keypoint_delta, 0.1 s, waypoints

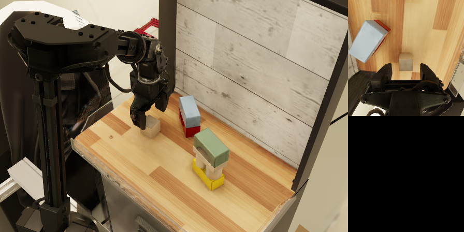R -46 621 570, -1 100 0, -61 0 -79, 51. Camera 677, 0 74 67, 100 0 0

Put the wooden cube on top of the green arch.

R498521501505501503499501497
